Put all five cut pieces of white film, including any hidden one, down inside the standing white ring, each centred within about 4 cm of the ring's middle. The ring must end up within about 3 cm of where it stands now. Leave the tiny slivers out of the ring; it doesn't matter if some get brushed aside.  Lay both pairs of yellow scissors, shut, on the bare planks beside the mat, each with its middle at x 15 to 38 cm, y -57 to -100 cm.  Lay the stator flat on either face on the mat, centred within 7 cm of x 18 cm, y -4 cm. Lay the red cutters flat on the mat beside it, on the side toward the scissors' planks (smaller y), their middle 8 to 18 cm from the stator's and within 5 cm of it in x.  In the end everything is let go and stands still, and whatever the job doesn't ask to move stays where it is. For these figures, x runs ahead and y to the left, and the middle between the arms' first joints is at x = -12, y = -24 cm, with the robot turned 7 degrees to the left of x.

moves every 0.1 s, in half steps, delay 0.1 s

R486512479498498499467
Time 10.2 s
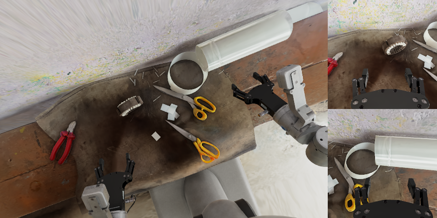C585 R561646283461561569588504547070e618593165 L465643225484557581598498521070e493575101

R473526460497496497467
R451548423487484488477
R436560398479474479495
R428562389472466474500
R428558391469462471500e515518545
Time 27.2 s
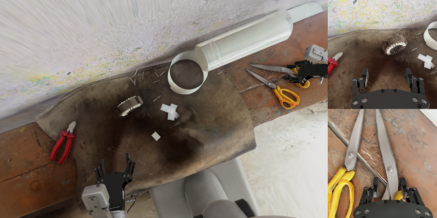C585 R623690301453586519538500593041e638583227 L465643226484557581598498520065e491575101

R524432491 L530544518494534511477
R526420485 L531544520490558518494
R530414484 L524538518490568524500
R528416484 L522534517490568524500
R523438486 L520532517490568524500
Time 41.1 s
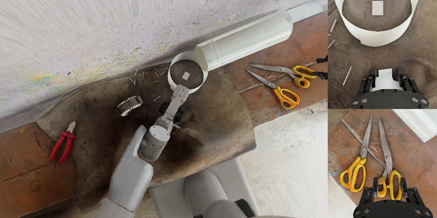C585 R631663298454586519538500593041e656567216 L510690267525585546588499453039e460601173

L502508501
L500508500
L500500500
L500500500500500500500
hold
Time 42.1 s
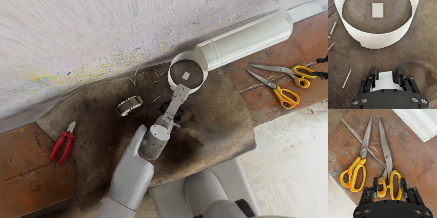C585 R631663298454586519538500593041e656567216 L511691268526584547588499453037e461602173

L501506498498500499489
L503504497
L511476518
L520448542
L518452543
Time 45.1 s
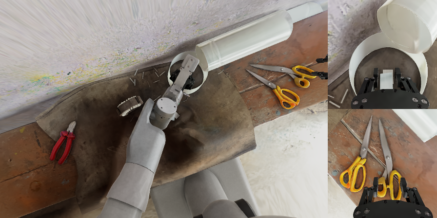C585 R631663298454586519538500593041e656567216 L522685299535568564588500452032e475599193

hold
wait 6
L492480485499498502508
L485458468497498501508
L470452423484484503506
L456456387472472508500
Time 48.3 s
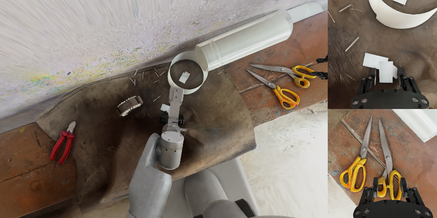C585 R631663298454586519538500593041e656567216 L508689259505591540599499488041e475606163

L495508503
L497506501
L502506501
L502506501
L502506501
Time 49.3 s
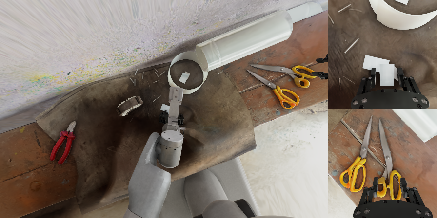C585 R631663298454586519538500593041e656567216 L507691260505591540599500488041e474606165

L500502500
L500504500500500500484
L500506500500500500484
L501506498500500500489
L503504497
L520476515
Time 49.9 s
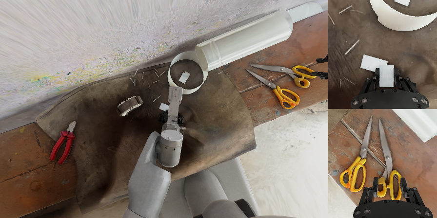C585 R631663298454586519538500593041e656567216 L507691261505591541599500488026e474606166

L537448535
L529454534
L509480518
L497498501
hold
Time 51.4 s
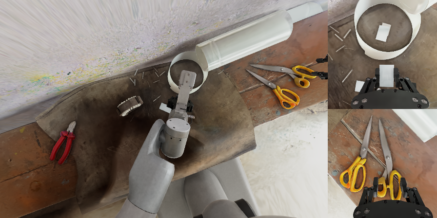C585 R631663298454586519538500593041e656567216 L517677275516585550597496476026e472605173

L517496579527526496500
L515506572525524495500
L514520561520520496500
L511530550515516499500
L511536533509510499500
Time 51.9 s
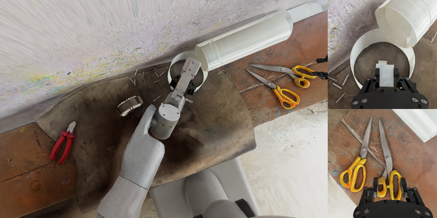C585 R631663298454586519538500593041e656567216 L522678293532571563590498456026e469601186

L508540521506506500500
L505536510
L503528503
L501514503500502500509
L502504501500502500509
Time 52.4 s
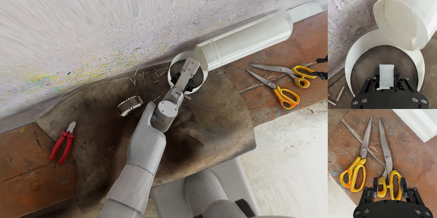C585 R631663298454586519538500593041e656567216 L523686297535568564588500453027e474599192

L500500500499502502506
hold
hold
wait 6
L492478487499506502506
L483456474499512504506
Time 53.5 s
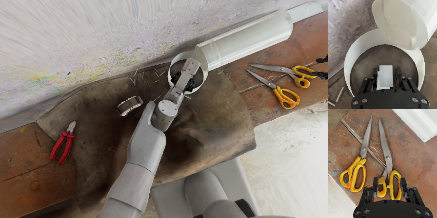C585 R631663298454586519538500593041e656567216 L523686297536569563587500451035e473598193

L468456456495538515500
L461462445492564525500
L448468454492570531500
L448476460492570531500
L454486460492570531500
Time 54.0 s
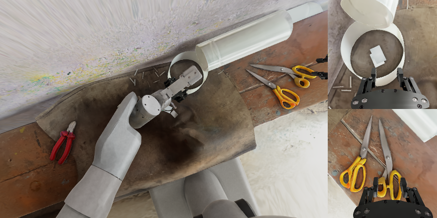C585 R631663298454586519538500593041e656567216 L516677284547580538555508417040e455591194

L453492464492570531500
L454502460492570531500
L454506460493570529500
L459520458492566527500
L463530459492562527500
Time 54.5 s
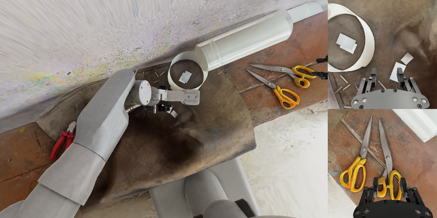C585 R631663298454586519538500593041e656567216 L504678271537593502490506401040e451579206

L480536471495540517500
L494536486498520508500e531514508
L498524493499506502500
L508508496
L504500501
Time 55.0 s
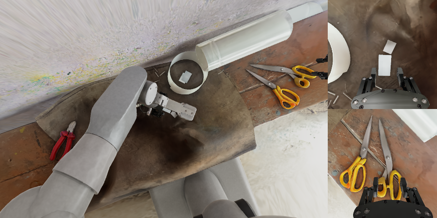C585 R631663298454586519538500593041e656567216 L500685265525596490464500407040e457578211

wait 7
L504504499500502500500
L506508500500504500500
L507512498
L503510497499504502500
L504510495
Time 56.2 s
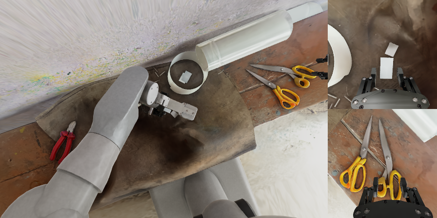C585 R631663298454586519538500593041e656567216 L501687266526596490464500407040e459579211

L508510496499506502500
L508512496500506500500
L505508497
L499510497
L499512497
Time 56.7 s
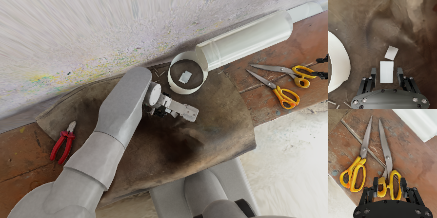C585 R631663298454586519538500593041e656567216 L503689265526596489461500408040e461580212

L501512498
L501510498
L501510498
L501510498
L501510498
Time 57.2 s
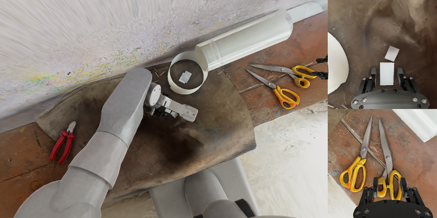C585 R631663298454586519538500593041e656567216 L503691265526596489461500408040e463581212

L500500500
hold
hold
hold
L498502499
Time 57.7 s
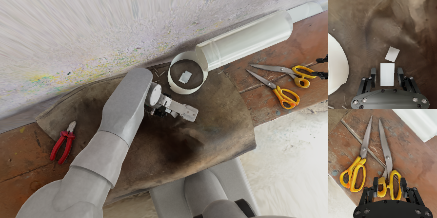C585 R631663298454586519538500593041e656567216 L503691265526596489461500408041e464581212

L497504501
L500506500500500500484
L500508500500500500484
L498506499500500500488
L499504497
L506474513
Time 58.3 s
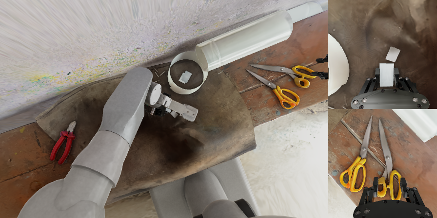C585 R631663298454586519538500593041e656567216 L503691266526596489460500408025e464581213

L516444528
L516454528
L506482514
hold
hold
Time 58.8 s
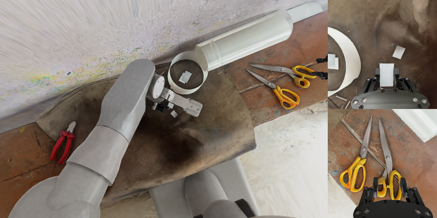C585 R631663298454586519538500593041e656567216 L505685269526596489460500408025e463578214

L506486506501490496500
L510474514502480492500
L512468527504466487500
L517466539508454482500
L519472540507448479500
L520480536507448479500
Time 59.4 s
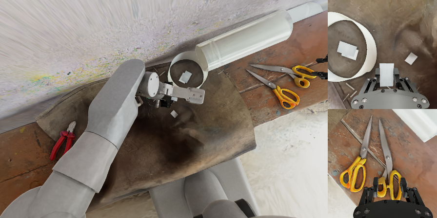C585 R631663298454586519538500593041e656567216 L508678276537593502489507401025e457579210

L521486534507450479500
L522488530507450479500
L519492531507448479500
L521496532505448478500
L521502532505448478500
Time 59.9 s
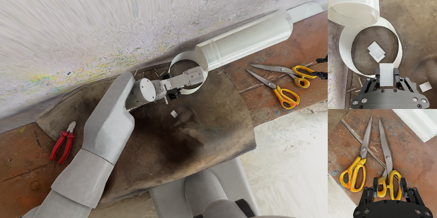C585 R631663298454586519538500593041e656567216 L513674286546584529537511408025e454586201

L525506533505450478500
L528516530505450477500
L526524531505448477500e562548463
L522538522504452480500
L522546517504454480500
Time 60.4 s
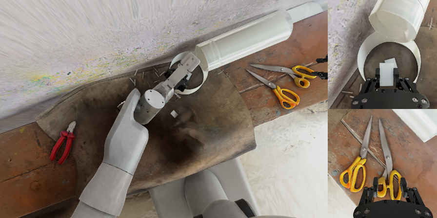C585 R631663298454586519538500593041e656567216 L517677296541573555576506436025e464596193

L515546507502470486500
L510542501501484492500
L503532503499492497500
Re499500502 L502516501e506496513
L501510503
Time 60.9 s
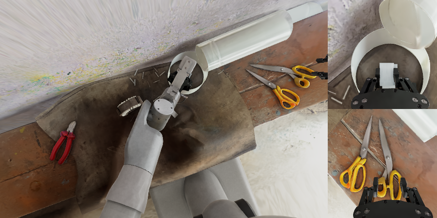C585 R631663298454586519538500593041e656567216 L520686298535569564588499452025e475599192

L497508501502502501509
L500506500500500500509
L502500501500500500506
hold
hold
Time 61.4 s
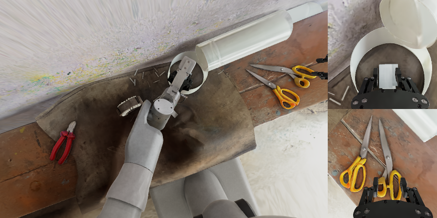C585 R631663298454586519538500593041e656567216 L520687298535568564588499452033e474599192

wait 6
L494480486499502502506
L486458470497502501506
L471452426487512508500
L461452391477522518500
L458468375474530523500
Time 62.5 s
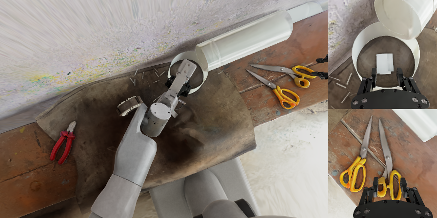C585 R631663298454586519538500593041e656567216 L517679288535575556585500447039e464599185

L462488370471532524500
L464516382474528521500
L469532394477524518500
L481542433486514512500
L496538473496506505500
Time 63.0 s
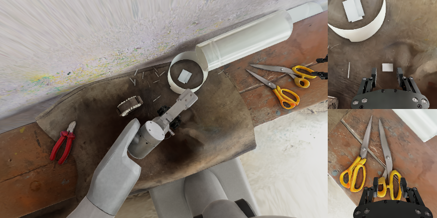C585 R631663298454586519538500593041e656567216 L508681259530591529570500428039e448594177

L501522492
L502510494
hold
hold
L501506503
L505510506
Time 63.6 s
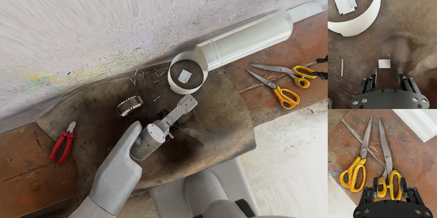C585 R631663298454586519538500593041e656567216 L508685257530591528569500427039e449595177

L506510506
L506508508
L506508508
L506508508
L505504506
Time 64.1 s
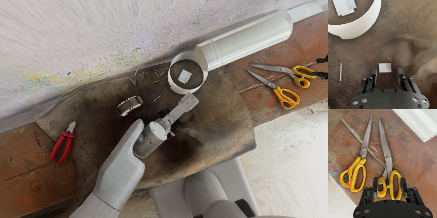C585 R631663298454586519538500593041e656567216 L509687258530591528569500427039e451595179

L505506506498498499500
L506508506
L506508508
L502508507
L501510503
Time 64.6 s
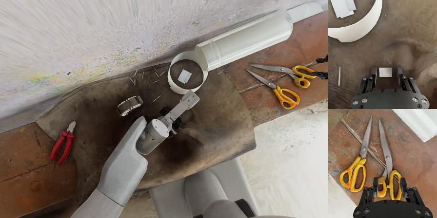C585 R631663298454586519538500593041e656567216 L511689260529592528569499428039e453596181

L502508501
L503508499
L503508499
L501508498
L501508498
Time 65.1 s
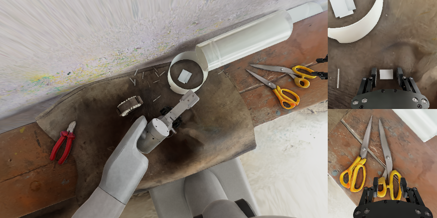C585 R631663298454586519538500593041e656567216 L511691260529591528569499428039e454596181

L501510498
L500500500
L500500500500500500500
hold
hold
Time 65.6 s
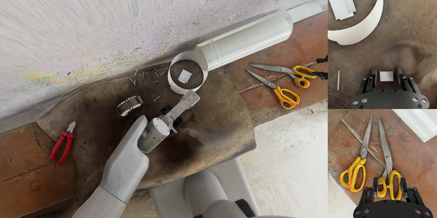C585 R631663298454586519538500593041e656567216 L511691261530591528569500428039e454596182

hold
L498504499
L498506499500500500485
L498508499500500500485
L499506497498500499489
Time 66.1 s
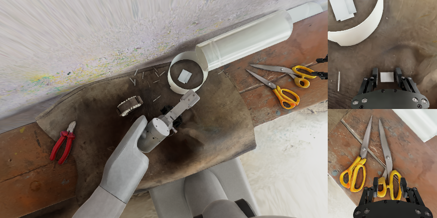C585 R631663298454586519538500593041e656567216 L511691261530591529569500428030e454596182

L499504496
L500474515
L499446531
L500454534
L499480516
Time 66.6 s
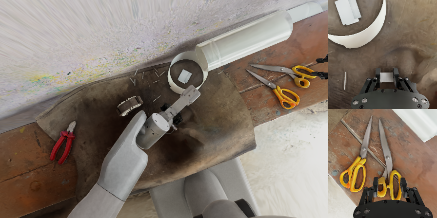C585 R631663298454586519538500593041e656567216 L511686264530591528569499428024e453595183

hold
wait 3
L505484510503498499500
L508472521505494497500
L519466546513488492500
L532464565519482485500
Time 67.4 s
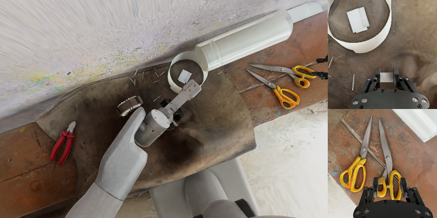C585 R631663298454586519538500593041e656567216 L512681268531590532571500430024e454595184

L539474575523478482500
L536486577523478480500
L535502568521480481500
L531512562518480485500
L526524550514484488500
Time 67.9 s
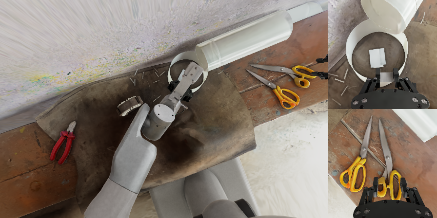C585 R631663298454586519538500593041e656567216 L520677287536576555583501444024e463599185

L524530543512488489500
L514538528506492494500
L508540519505494497500
L505534512
Re499500502 L503518505e510496516
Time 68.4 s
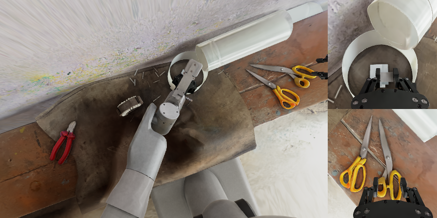C585 R631663298454586519538500593041e656567216 L524685295536568564588500452024e474600189

L501512504
L499508504499500502509
L502504501500500500509
L504498501500500500506
hold
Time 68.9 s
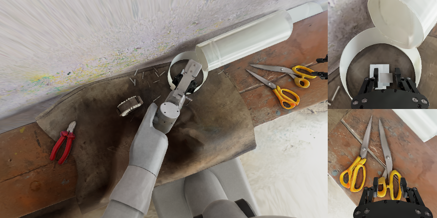C585 R631663298454586519538500593041e656567216 L524687296535568564588500452032e476600192

hold
hold
hold
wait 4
L490476491500500500537
L480454483500500500537
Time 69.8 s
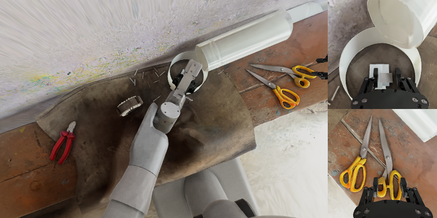C585 R631663298454586519538500593041e656567216 L524686296535569564588500452038e474600190

L439440462497500501526
L409434444492498504508
L384442436490496505500
L382450435490496505500
L376462433489496507500
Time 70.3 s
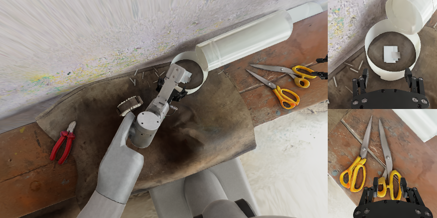C585 R631663298454586519538500593041e656567216 L507671284533573560588499453069e455598176

L376468433489496507500
L374474433487496506500
L373478432487496508500e442458438
L370484433487496508500e450454440
L373488432487494508500
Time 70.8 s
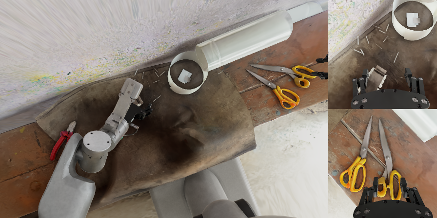C585 R631663298454586519538500593041e656567216 L476663268527580553590499455069e437588161

L368492433485494508500
L371494432485496508500
L368498435487494508500
L368504435487494508500
L368512433487496508500
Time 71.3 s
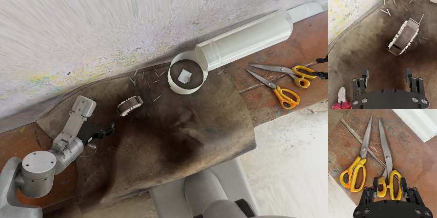C585 R631663298454586519538500593041e656567216 L446662251521588543591498459069e426574150

L368516435487496508500
L369530435487494508500
L373538437489496507500e497494495
L393558447490496505500e508518509
L412574459492494504500
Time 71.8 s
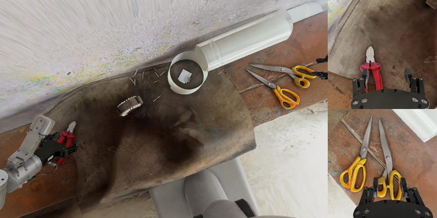C585 R631663298454586519538500593041e656567216 L414669235514593535592500461069e423567147

L456566480
L482550492496498501500
L496526499
L499508502
hold
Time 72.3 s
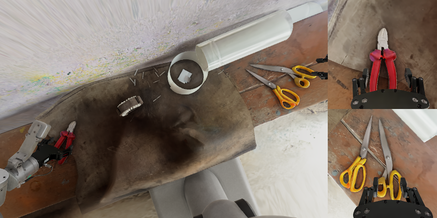C585 R631663298454586519538500593041e656567216 L406681232513594532593500463069e425573152

hold
L497500495
L497500495
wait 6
L499514508
L499530516
L505538518
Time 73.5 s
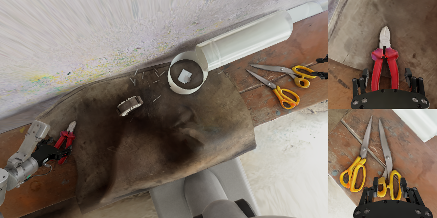C585 R631663298454586519538500593041e656567216 L405683232512594531593500463069e426574153

L506538514
L504530508
L505522506
L503510503500500500460
L503504503500500500460
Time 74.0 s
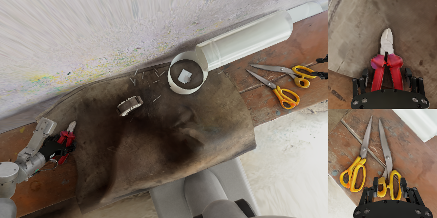C585 R631663298454586519538500593041e656567216 L405690234512594531593500463064e429579159

L501500503502500501460
L501500503502500501460
L501500503500500500460
L501500503500500500460
hold
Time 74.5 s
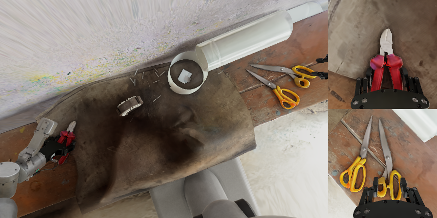C585 R631663298454586519538500593041e656567216 L405690234512594532593500463056e429579159

hold
L502482501
L502466501
L496460501
L494464500
L496478501
L496490501
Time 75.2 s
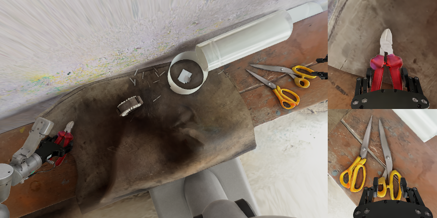C585 R631663298454586519538500593041e656567216 L406684234512594531593500463056e427576155

L497496501
L497496503
L497496503
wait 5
L522492497
L542482494
L582482486501500498490
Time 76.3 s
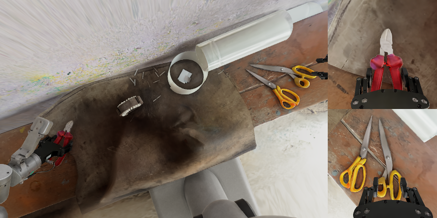C585 R631663298454586519538500593041e656567216 L408681234512594532593500464056e426575153

L613484481500498500490
L634490480
L637494485499500497490
L635496493
L636498501499498497490
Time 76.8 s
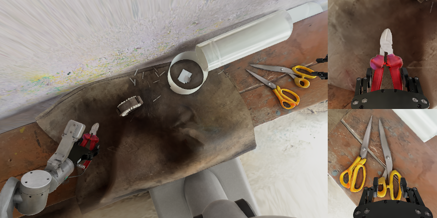C585 R631663298454586519538500593041e656567216 L435678232511594532594501466056e428574144

L639500511e549560490
L641500518501498496490e559568498
L639504525
L637506531501498496490
L636510541
